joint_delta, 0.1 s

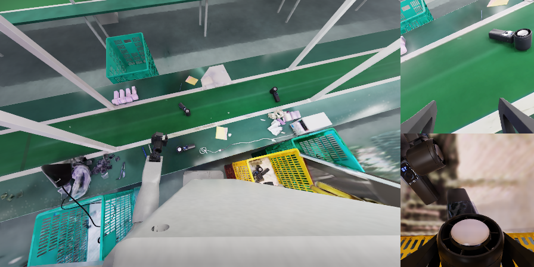R joints 21 -14 -28 43 -68 -33 -17, 33 -547 -125, 0 0 -100, -99 -17 0, 54. L joints -27 9 7 -95 -6 0 4, 441 339 195, 93 3 -38, -8 -96 -27, 61. Torso joints -37. Base. Camera 162 58 991, 33 -1 -94, 0 -100 1

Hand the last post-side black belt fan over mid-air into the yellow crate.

R463483520414517525546459 L500500500500500500500501 B500500500
